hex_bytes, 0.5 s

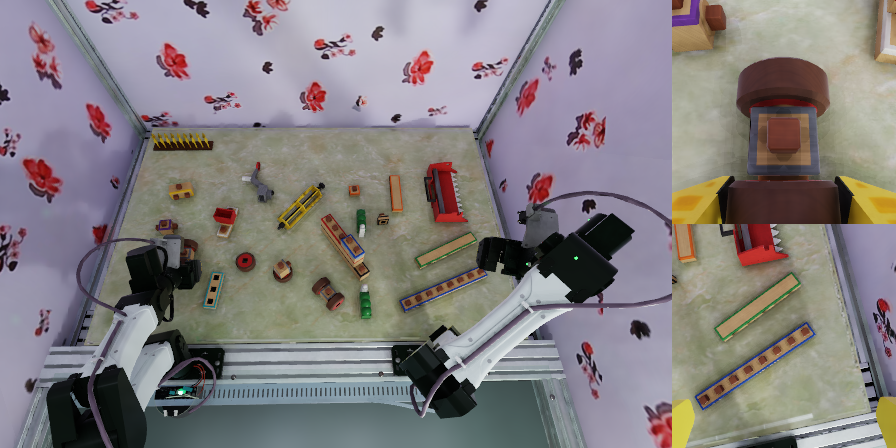R 361 632 279, 9 85 52, 99 0 -17, 93. L -384 879 358, -2 72 69, 100 0 3, 51. Camera 912, 2 88 48, 100 -2 0

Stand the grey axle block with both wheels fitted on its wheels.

8008008008008008000008057FF7FD7F87FF80046A
